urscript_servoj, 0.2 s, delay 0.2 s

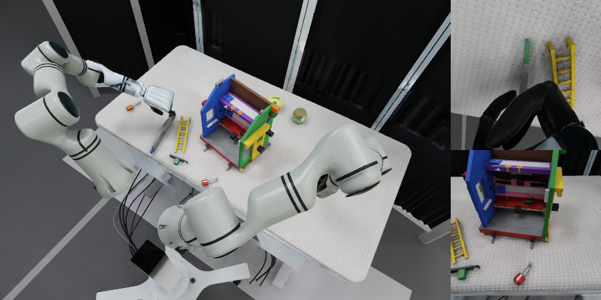R joints 68 -49 -14 -71 -1 -43 61, 413 -287 164, 55 82 -16, 15 -28 -95, 27, tips -16 97 110, -32 120 134, -29 87 77, -41 86 60, -60 81 54. L joints -33 -72 -12 -54 -29 -66 -198, 361 294 75, -12 -6 -99, 28 -96 2, 26, tips 16 94 111, 41 116 138, 36 84 80, 48 85 63, 64 81 53. Camera -136 -338 976, 46 31 -83, 57 -82 0
servoj([1.1944, -0.8492, -0.2387, -1.2438, -0.0212, -0.7425, 1.0668]) # right
rq_move(189) # right
set_thumb([-0.016, 0.097, 0.110]) # right
set_index([-0.032, 0.120, 0.134]) # right
set_middle([-0.029, 0.087, 0.077]) # right
set_ring([-0.041, 0.086, 0.060]) # right
set_little([-0.060, 0.081, 0.054]) # right
servoj([-0.5729, -1.2492, -0.2062, -0.9364, -0.5120, -1.1537, -3.4545]) # left
rq_move(190) # left
set_thumb([0.016, 0.094, 0.111]) # left
set_index([0.041, 0.116, 0.138]) # left
set_middle([0.036, 0.084, 0.080]) # left
set_ring([0.048, 0.085, 0.063]) # left
set_little([0.064, 0.081, 0.053]) # left

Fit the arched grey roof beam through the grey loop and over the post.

rq_move(172) # right
set_thumb([-0.016, 0.097, 0.109]) # right
set_index([-0.032, 0.119, 0.134]) # right
servoj([-0.5595, -1.2627, -0.1982, -0.9469, -0.4942, -1.1434, -3.4100]) # left
rq_move(177) # left
set_index([0.041, 0.115, 0.137]) # left
